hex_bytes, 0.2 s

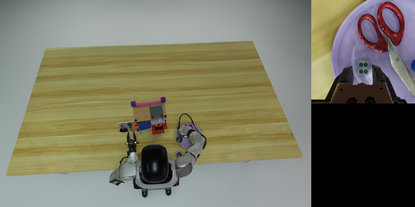R 186 1276 407, 8 99 15, 89 -1 -45, 27. L -182 1171 382, -14 -8 99, -99 0 -14, 26. Camera 1299, -1 89 46, 100 1 0

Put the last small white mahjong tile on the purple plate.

8008008007F77FE7FEA30800800800800800800AA7
